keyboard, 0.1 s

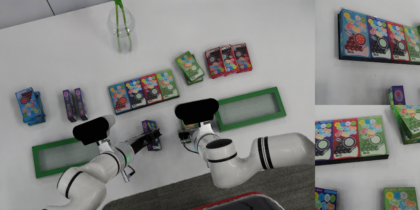R 95 1053 223, -9 92 37, 98 0 22, 45. L -28 1031 203, 37 80 47, 84 -51 20, 15. Camera 1077, 0 96 27, 100 0 0

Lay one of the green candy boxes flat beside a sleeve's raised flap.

R> z15 L> z15
